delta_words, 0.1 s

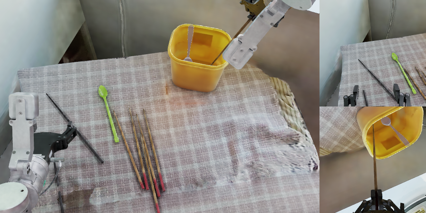R 205 603 519, -5 89 46, -81 -31 50, 5. L -233 707 298, -3 58 81, 100 3 1, 70. Camera 853, 0 90 44, 100 0 0

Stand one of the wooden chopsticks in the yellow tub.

R left 39 down 29 away 6 ccw 8 tipright 10 close 5
